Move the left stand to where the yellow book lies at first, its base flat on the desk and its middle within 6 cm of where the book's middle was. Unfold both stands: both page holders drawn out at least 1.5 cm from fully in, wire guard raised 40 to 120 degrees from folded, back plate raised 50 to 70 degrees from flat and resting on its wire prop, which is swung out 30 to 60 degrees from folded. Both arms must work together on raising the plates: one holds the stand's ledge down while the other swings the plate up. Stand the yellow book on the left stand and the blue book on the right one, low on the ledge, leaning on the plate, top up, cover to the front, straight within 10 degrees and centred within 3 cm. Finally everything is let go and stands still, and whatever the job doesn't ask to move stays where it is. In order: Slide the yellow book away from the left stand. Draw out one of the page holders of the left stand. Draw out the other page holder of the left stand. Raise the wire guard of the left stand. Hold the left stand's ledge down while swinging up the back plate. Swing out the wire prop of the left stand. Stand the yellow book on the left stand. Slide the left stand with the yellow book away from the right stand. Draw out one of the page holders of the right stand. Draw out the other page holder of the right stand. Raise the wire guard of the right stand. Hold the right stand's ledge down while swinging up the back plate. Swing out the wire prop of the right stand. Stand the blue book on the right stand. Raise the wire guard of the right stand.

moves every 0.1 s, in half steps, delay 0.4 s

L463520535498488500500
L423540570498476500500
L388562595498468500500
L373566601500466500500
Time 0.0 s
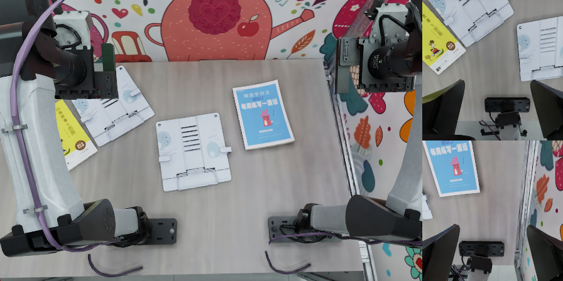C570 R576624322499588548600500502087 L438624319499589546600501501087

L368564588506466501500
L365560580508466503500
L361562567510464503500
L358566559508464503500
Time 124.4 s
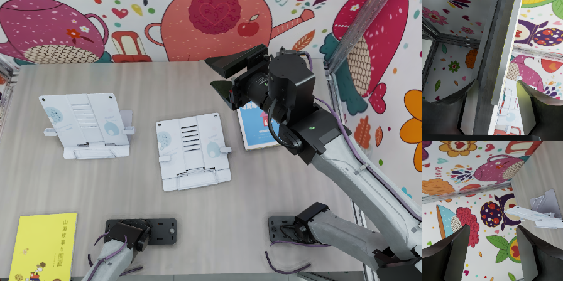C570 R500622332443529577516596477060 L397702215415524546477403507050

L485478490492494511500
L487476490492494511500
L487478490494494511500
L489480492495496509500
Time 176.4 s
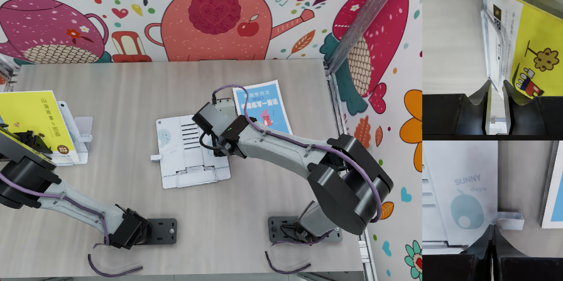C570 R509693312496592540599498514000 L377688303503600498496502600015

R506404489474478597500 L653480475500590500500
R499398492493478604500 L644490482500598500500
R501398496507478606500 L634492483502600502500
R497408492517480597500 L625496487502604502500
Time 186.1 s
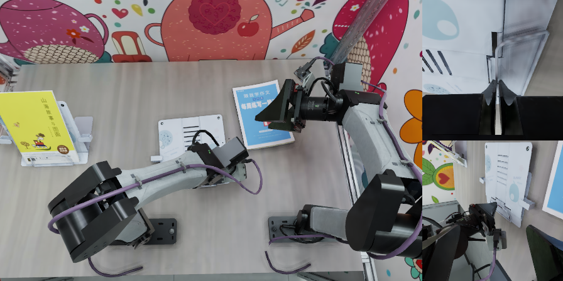C570 R534659319417547528552585512086 L487696292494597525510525404003

L500464500561494500498
L500466500561494500498
L501470506549492499498
L499470506547492499498
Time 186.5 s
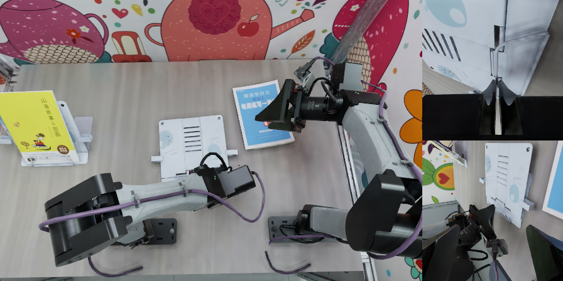C570 R534659319417547528552585512086 L487693290490585552508552415003

L499472504549494499498
L499472504545496498498
L500472502547496499498
L502474500547496499498
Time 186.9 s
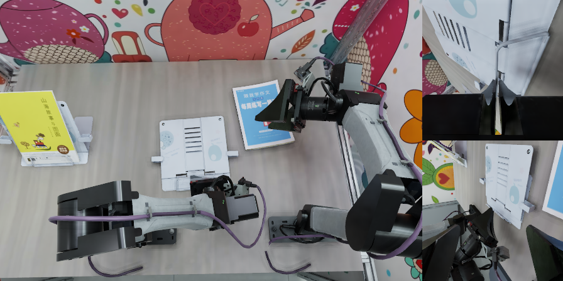C570 R534659319417547528552585512086 L488692288488573567506568427003

L502474502541496498498
L501476504529496496498
L501476504517498494498
L501478504511498495498
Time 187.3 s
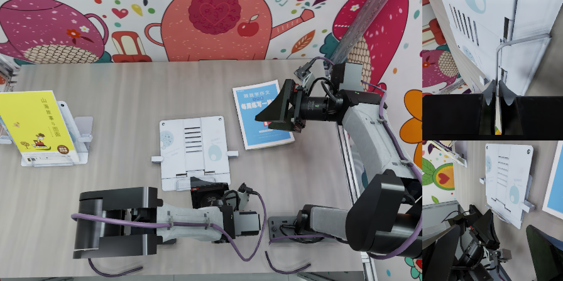C570 R534659319417547528552585512086 L488690287486557581504582443003

L501478504509498495498
L501478504509498495498
L503478505508500497498
L505480505508500497498
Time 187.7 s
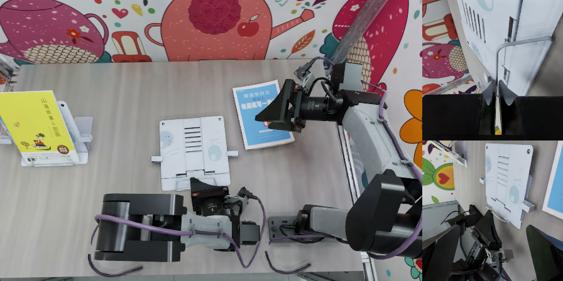C570 R534659319417547528552585512086 L488690287486550585504587450003

L509482505508502497498
L509484505507502497498
L509488505507504497498
L507490505505504497498
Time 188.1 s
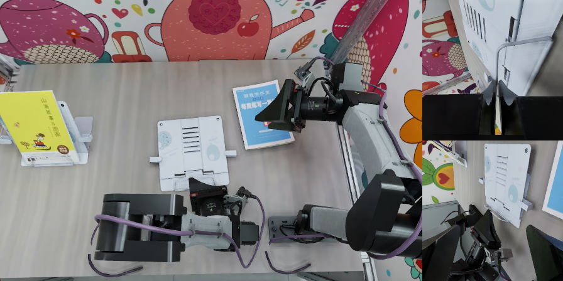C570 R534659319417547528552585512086 L487690287484549586506587451003

L507492505
L508494503
L506496503
L506498501
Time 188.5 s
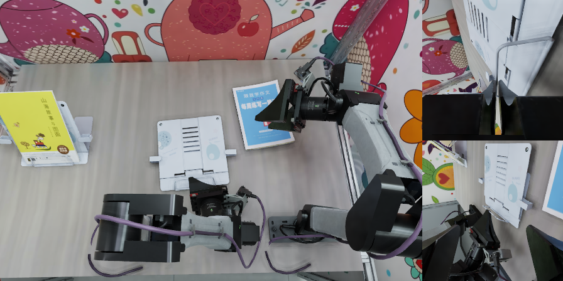C570 R534659319417547528552585512086 L487688287484548586506588453003

L504500501
hold
L502504500
L502504500
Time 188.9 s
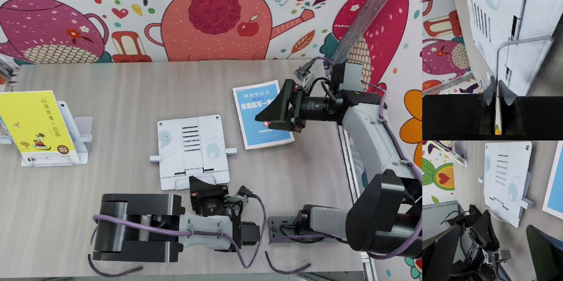C570 R534659319417547528552585512086 L487687287485547587506589454003

L502504498
L500504498
hold
hold
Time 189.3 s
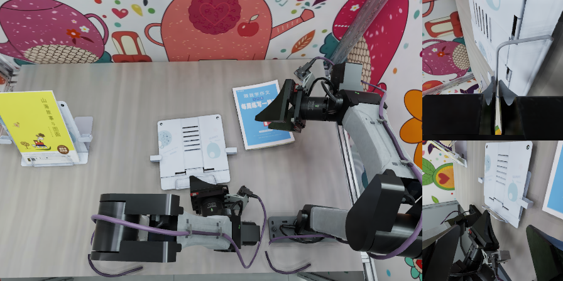C570 R534659319417547528552585512086 L488687287486546587506589454003

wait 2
L498504500500498500524
L498502500500498500524
L496502499500498502518
L494502499
L492504497
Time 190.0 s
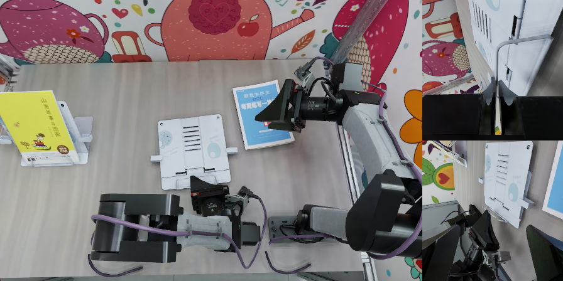C570 R534659319417547528552585512086 L488687287487547587507589454007

L492504497
L492504497495498503500
L492504497495498505500
L492504497497498506500
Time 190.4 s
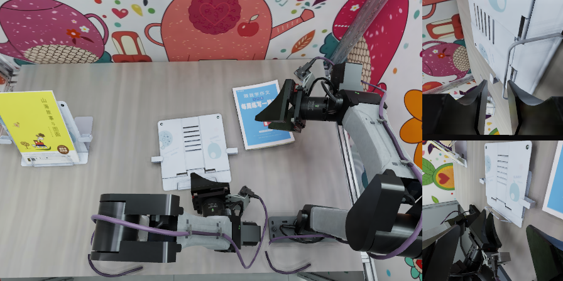C570 R534659319417547528552585512086 L489687288487545588507589455026

L494504497497498506500
L494504497
L496504497
L498504498
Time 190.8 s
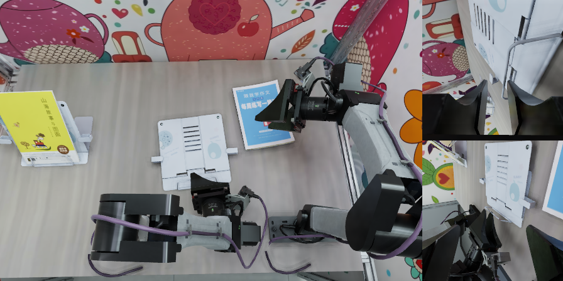C570 R534659319417547528552585512086 L488687288487545588508589455026

hold
hold
hold
hold
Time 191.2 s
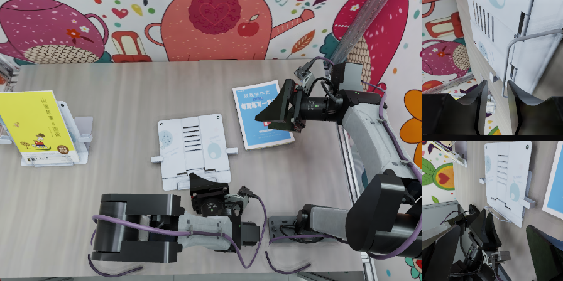C570 R534659319417547528552585512086 L487687287486546588506589454026

hold
hold
R477516509498500498500 L491476479492498503500
R451530517499500494500 L484450457483496508500
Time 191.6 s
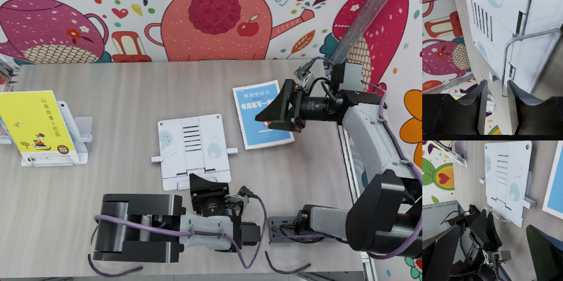C570 R534659319417547528552585512086 L488688287485546587506589454026

R432542527501502492500 L448442468460492514500
R429542543505506491500 L408440493439488520500
R434538555507510491500 L382468508422500521500
R434536563509512491500 L378502503412520522500
R432536563511512491500 L406542491421544517500
R433536561513512492500 L441562486430558506500
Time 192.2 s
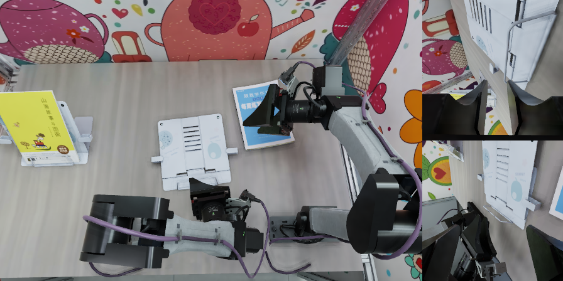C570 R524666317417551522554583510086 L485680283482559579509581442026

R454518552513512496500 L480564487450558497500
R477502545512512500500 L507558495465552487500
R496490540514510502500 L524538501482540485500
R499488532512508502500 L527524506492528487500
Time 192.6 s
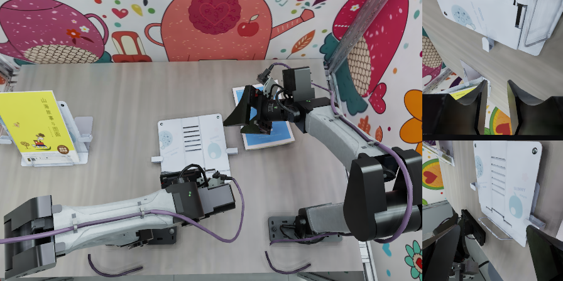C570 R512674322420556521559580510086 L465681285480583552504554416026

R500490526510506501500 L529514508498518488500
R501492524510506501500 L525512508500512488500
R501492522508504501500 L521510507502508488500
R500494516506502501500 L519510507502506488500
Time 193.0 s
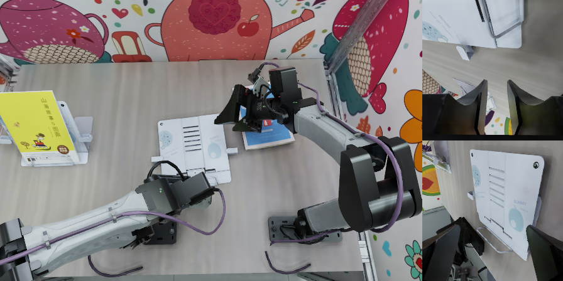C570 R509675324421557524560579509086 L463686283489590541489540409026

R501496508 L517508508504504488500
R499496506 L513504506503502492500
R499494504 L509502505503502494500
R499494504 L506500503
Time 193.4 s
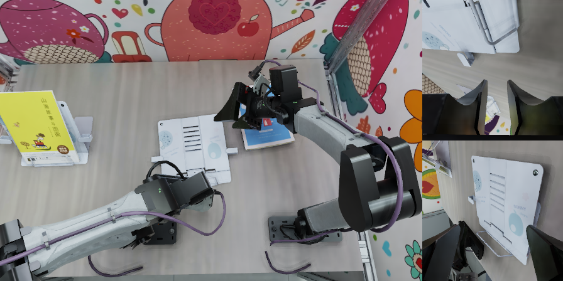C570 R509675326422556526560579511086 L464687283492591540486539409026

R500494502
R500494502
R500496502
R500494502
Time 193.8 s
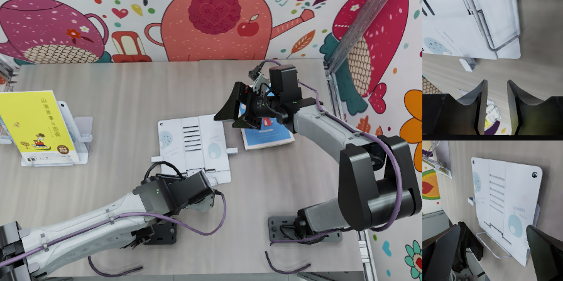C570 R509675326422556527560579511086 L466688284496591541486541410026

R500496502
hold
hold
hold
hold
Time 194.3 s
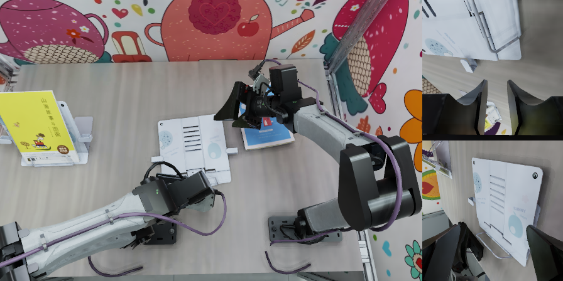C570 R509675327421556527560579511086 L466688284496591542486541410026

R496516499 L500516500500500500474
R494530501 L500532500500500500474
R491544505 L502546502500500500488
R491554505500502500500 L507548505
R496544499 L513532508
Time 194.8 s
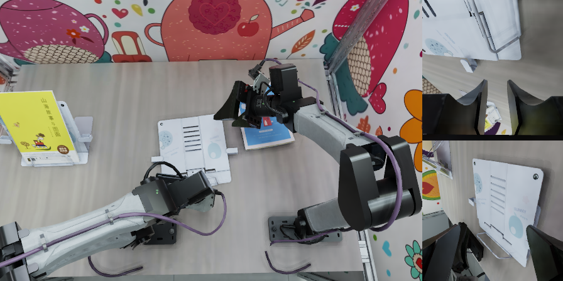C570 R509675327421556527560579511086 L466688284496591541486541410012

R495544495 L513522506
R493540495 L516514504
R491542493 L512514502
R494538487 L506512501
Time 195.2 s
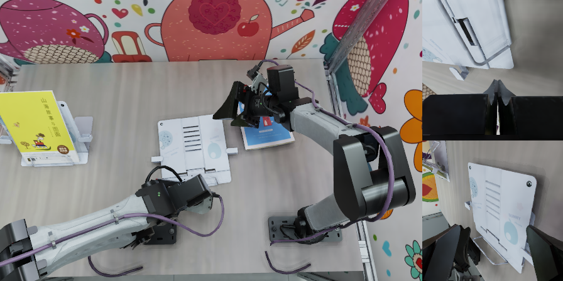C570 R508680329422556528560579511086 L464696283494591541486540409000

R494532487 L506510499
R493532489 L506510499
R494536487 L506512499
R494538485 L504512499
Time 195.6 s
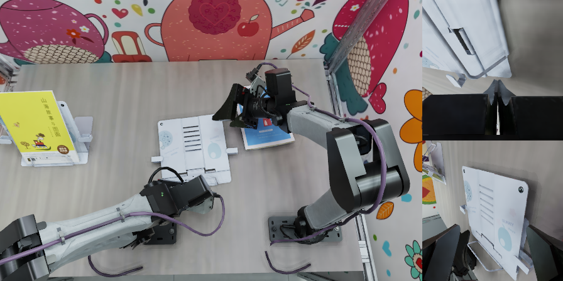C570 R508684330422555529560579511086 L465698283495591541486540410000

R494538485 L505512497
R496532485 L504510499
R496526483 L504508499
R499522482 L504506499
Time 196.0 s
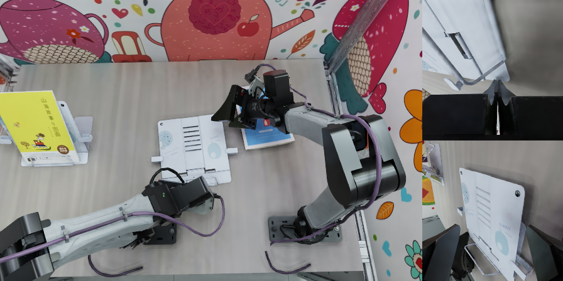C570 R507686331422555529560579512086 L465699283495591541486540410000

R498520484 L504506499
R499520482 L504506499
R499520482 L504506499
R498518484 L506506499
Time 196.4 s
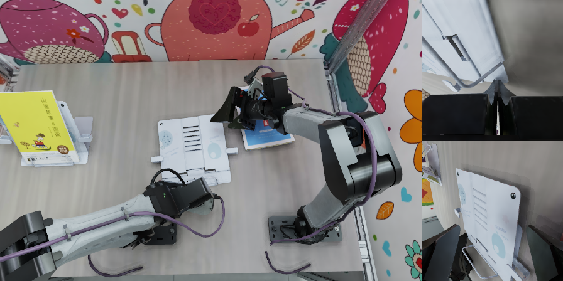C570 R507687331422555529560579512086 L466699283495591541485540410000

R499512492 L506504501
R500504498 L506504501
L506504501
L506504499
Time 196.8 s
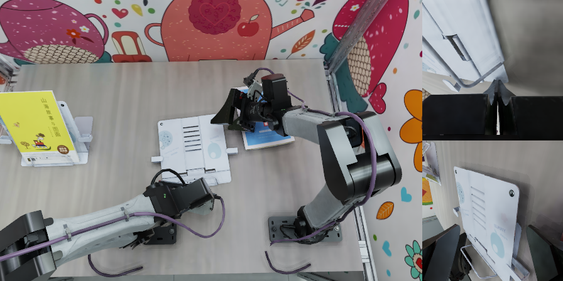C570 R507689329422556528560579511086 L466699283495591542486541410000

L506504499
L506504499
L506504501
L506504501
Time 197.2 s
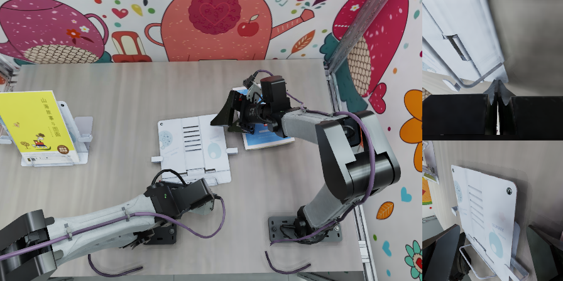C570 R507690329422556528560579511086 L466699283495590542486541410000

L506504499
R490500503 L506504501
R481500505 L506504501
R472500510 L506504501
R467498516 L506504501
R466494524 L506504501
R466494526 L506504501
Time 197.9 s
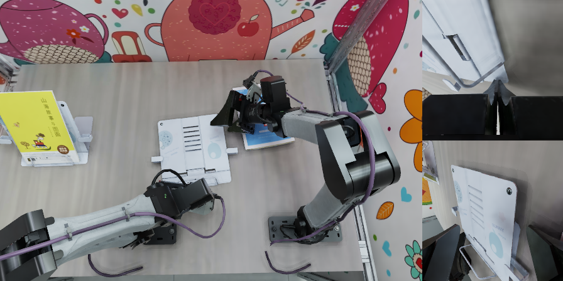C570 R506690329422556528560579510086 L466699283495590542486541410000

R473496520 L504504501
R478496511 L504504499
R489478505508496513500 L504504499
R494462501516492527500 L504504499
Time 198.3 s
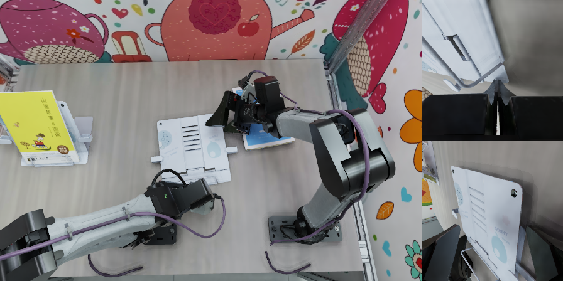C570 R502691330422556529561579510086 L466699283495590543486542410000

R495454495520488533500 L504504499
R495448491519484535500 L504504499
R497442493520482533500 L504504499
R493436493521480535500 L504504499
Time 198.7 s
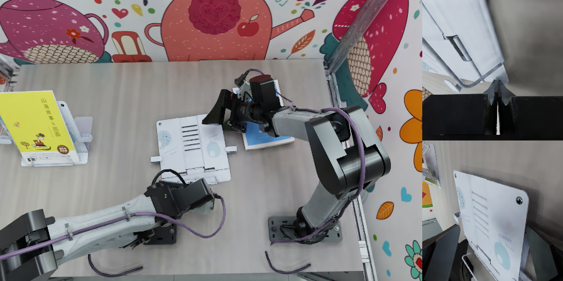C570 R500690330420553529558580513086 L466699283495590543486542410000

R491434489522474533500 L504504499
R490432482524470534500 L504504499
R491434479524466532500 L504504499
R494438473524464530500 L504504499
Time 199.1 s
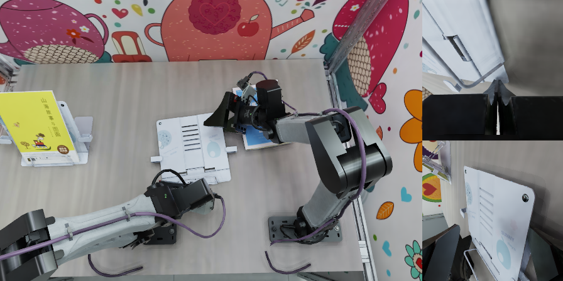C570 R501688329414542529549585519087 L466699284495590543486542410000

R497444467525462526500 L503504496
R499446464525460522500 L503504496
R502450460527460520500 L503504496
R504450460528460518500 L503504496
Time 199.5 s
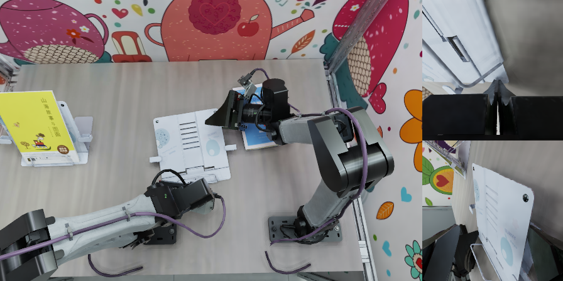C570 R500682328408530525537588529087 L466699284495590543486543411000

R504448458528460516500 L503504496
R502446456529460512500 L503504496
R502444454529460510500 L503504496
R503440452529460510500 L503504496
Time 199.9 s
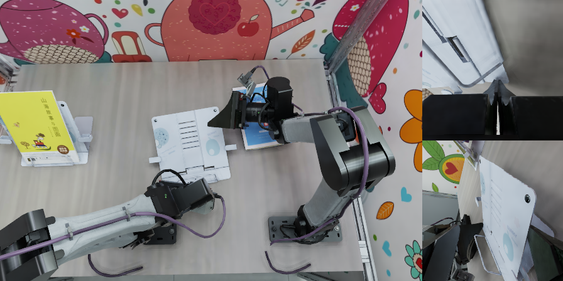C570 R501678326404522516527587540087 L466699284495590544486543411000

R505440450527460510500 L503504496
R505442450525460510500 L503502496
R507444449525460510500 L503504496
R508444447523462511500 L503504496
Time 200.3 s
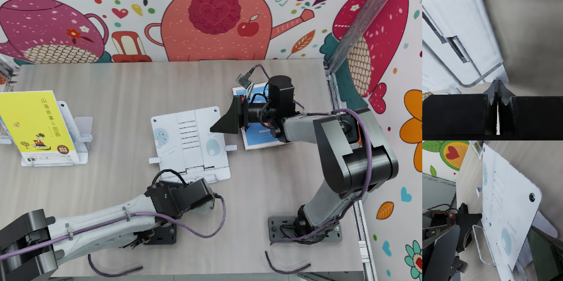C570 R502676322402521508522582553087 L466699284495590544486543411000

R506446442525464510500 L503504496
R506446440525466510500 L503504496
R507446438523466507500 L503504496
R505446438523468507500 L503504496
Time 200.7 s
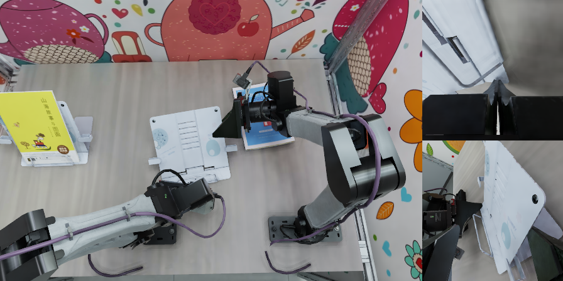C570 R503674319402522499516576563087 L466699284495590544486543411000

R503448436523472505500 L503504496
R501450434525476506500 L503504496
R499452435523478505500 L503504496
R501458437524480503500 L503504496
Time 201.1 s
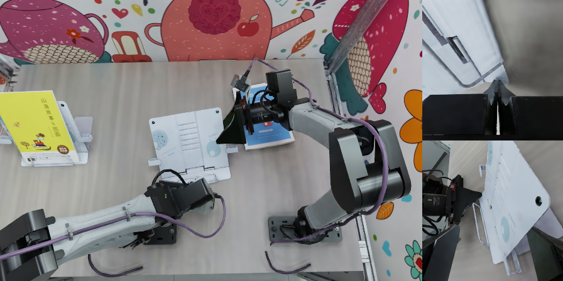C570 R505672315404526490510565576087 L466699284495590544487543411000

R503466434530482502500 L503504496
R506472428534484501500 L503504496
R505474438526488502500 L503504496
R504480444522490503500 L503504496
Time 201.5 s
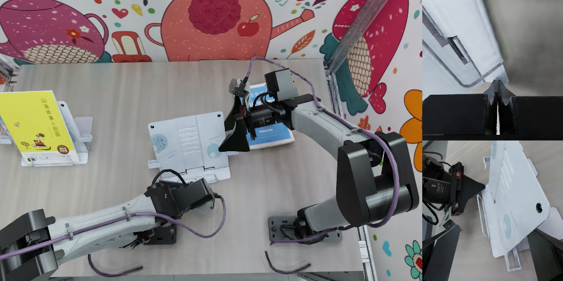C570 R505668309405529486503553585087 L466699284495590544487543411000

R505486452520492503500 L503504496
R506490454520494503500 L503504496
R503488462520494503500 L503504496
R503488468518494503500 L503504496
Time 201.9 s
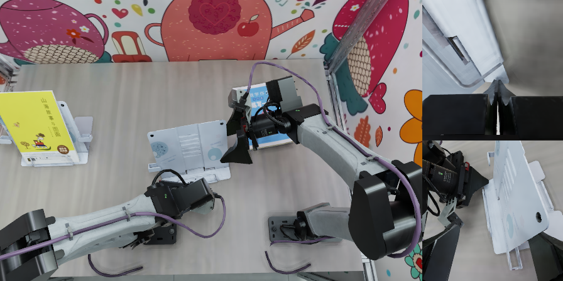C570 R505665302406532487500538592087 L466699284495590544487543411000

R502488472518494505500 L503504496
R502490472518494505500 L503504496
R502490470518494505500 L503502496
R501490476514496504500 L503504496
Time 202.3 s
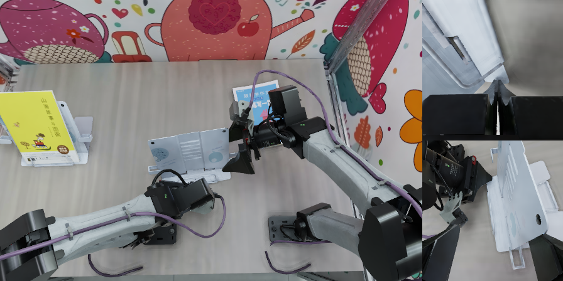C570 R506665296406534489499530595087 L466699284495590544487543411000

R501488482510496503500 L503504496
R498488488506496503500 L503504496
R497488490506496503500 L503504496
R499488490504496503500 L503502496
